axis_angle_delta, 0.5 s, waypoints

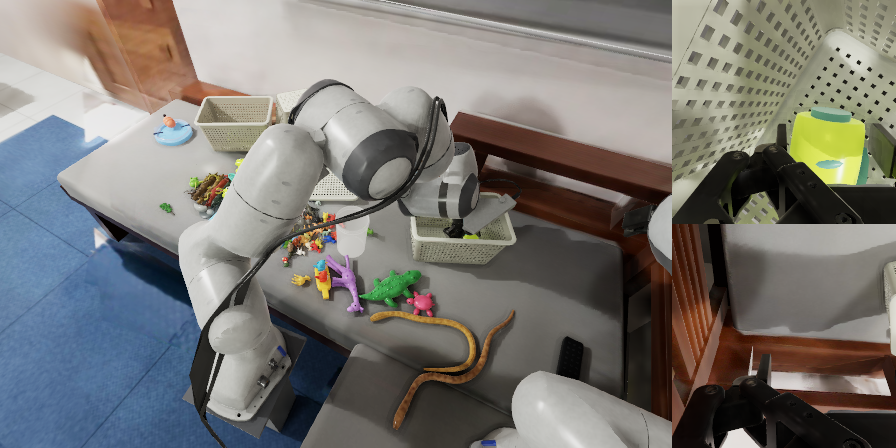R 347 -361 374, 46 -1 -89, -1 100 -1, 88. L 525 -114 24, 7 -35 -93, -78 57 -27, 62. Camera -200 5 859, 58 25 -77, 39 -92 0

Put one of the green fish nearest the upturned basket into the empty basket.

left position: 0.4 0.0 0.0; rotation: 0.14 -0.99 0.05 2.5; gripper: 6.2
